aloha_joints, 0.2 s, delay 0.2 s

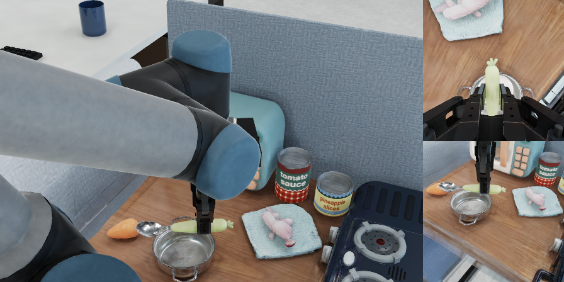R joints -204 -114 147 -123 -90 36, 288 18 82, 0 0 -100, -87 -50 0, 19. Camera -264 -266 647, 75 36 -56, 44 -90 0
[-3.563, -1.990, 2.565, -2.144, -1.572, 0.629, 0.23]

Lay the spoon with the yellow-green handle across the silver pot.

[-3.583, -1.960, 2.620, -2.232, -1.571, 0.613, 0.00]
